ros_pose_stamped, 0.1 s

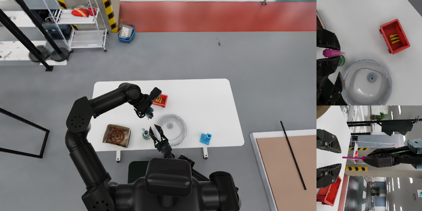R 379 54 182, 90 43 0, 43 -90 0, 25. L 436 82 245, 12 -7 -99, -64 -77 -2, 14. Camera 69 41 1227, 41 -2 -91, -2 -100 2
right_pose: {position: {x: 0.3787, y: 0.0537, z: 0.1822}, orientation: {x: -0.689, y: -0.157, z: -0.690, w: 0.157}}
right_gripper: {position: 0.0249}
left_pose: {position: {x: 0.4357, y: 0.0822, z: 0.2453}, orientation: {x: 0.938, y: -0.340, z: 0.069, w: 0.012}}
left_gripper: {position: 0.0141}

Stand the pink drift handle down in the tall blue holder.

right_pose: {position: {x: 0.3787, y: 0.0536, z: 0.1821}, orientation: {x: -0.689, y: -0.157, z: -0.690, w: 0.157}}
right_gripper: {position: 0.0238}
left_pose: {position: {x: 0.4376, y: 0.0825, z: 0.2452}, orientation: {x: 0.939, y: -0.338, z: 0.069, w: 0.010}}
left_gripper: {position: 0.0000}
